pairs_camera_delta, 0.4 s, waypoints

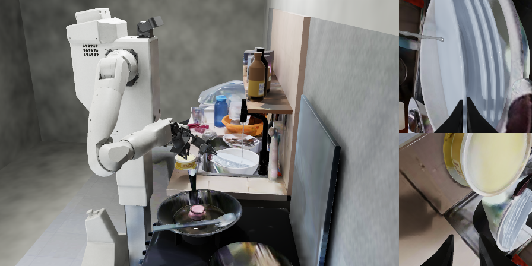R -68 118 1868, 33 68 65, 45 -72 53, 24. L 95 118 2055, 83 55 8, -55 83 7, 4. Camera 1010, 0 -94 -34

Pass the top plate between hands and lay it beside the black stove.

R: position x=+0 y=+0 z=+0 rotation rx=-0.1 ry=+0.0 rz=+0.0 grip=+1 | L: position x=+2 y=-4 z=+0 rotation rx=+0.1 ry=+0.0 rz=-0.5 grip=-4
